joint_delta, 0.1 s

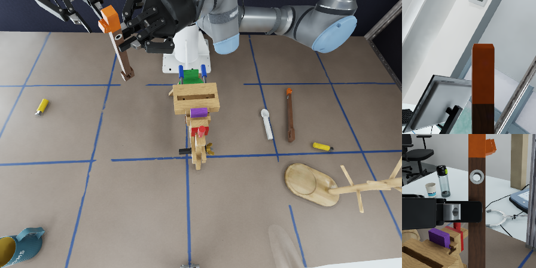R joints 30 -90 142 -48 77 36, 409 -199 452, 66 58 -48, 62 -78 -9, 36. L joints -26 -138 -95 -159 -71 -48, 495 -122 469, 62 -78 -9, -66 -58 48, 15. Camera 807 5 703, -41 7 -91, 6 100 5

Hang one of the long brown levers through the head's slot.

R500498501499501500501 L493501499501494501486
